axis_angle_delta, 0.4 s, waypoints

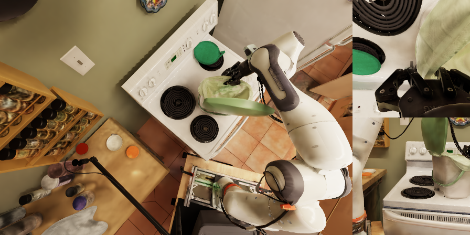R 635 217 168, -14 41 -90, -99 -2 14, 50. Camera 214 414 897, 18 4 -98, 25 -97 0

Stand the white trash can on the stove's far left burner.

position: -1.2 0.3 -0.2; rotation: 0.96 -0.29 -0.03 0.8; gripper: 0.0
